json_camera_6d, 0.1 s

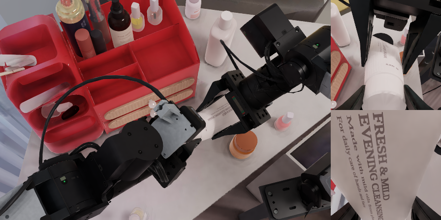R 81 20 685, -70 51 50, 51 85 -14, 53. L 37 42 650, 66 -29 69, 63 71 -30, 37. Camera 829, 0 -35 -94
{"right": {"position": [0.081, 0.020, 0.685], "rotation": [0.500, -0.159, 0.851, 0.514, 0.845, -0.144], "gripper": 0.053}, "left": {"position": [0.037, 0.042, 0.650], "rotation": [0.407, -0.637, -0.654, 0.633, 0.714, -0.301], "gripper": 0.037}}

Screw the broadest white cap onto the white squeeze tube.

{"right": {"position": [0.078, 0.023, 0.681], "rotation": [0.472, -0.143, 0.870, 0.525, 0.838, -0.147], "gripper": 0.014}, "left": {"position": [0.030, 0.044, 0.644], "rotation": [0.390, -0.646, -0.656, 0.641, 0.702, -0.309], "gripper": 0.000}}
